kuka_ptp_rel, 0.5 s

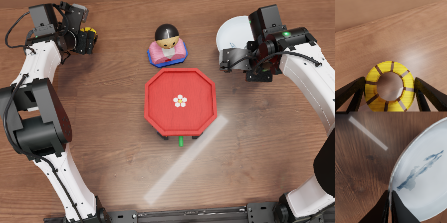R joints 10 102 83 -54 2 -74, 395 -189 133, 32 -2 -95, 94 -10 32, 5. L joints 11 127 96 -19 21 26, 568 296 86, 65 -27 -71, -39 -92 0, 67. Camera 30 52 850, 33 0 -94, -6 -100 -2

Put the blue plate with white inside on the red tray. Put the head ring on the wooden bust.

R: PTP_REL {A1 6.46, A2 -7.17, A3 -5.44, A4 -1.33, A5 -0.55, A6 -1.34}
R: GRIP(0.0)
L: PTP_REL {A1 -5.05, A2 -7.38, A3 -6.48, A4 0.24, A5 -3.08, A6 -3.77}
L: GRIP(27.2)
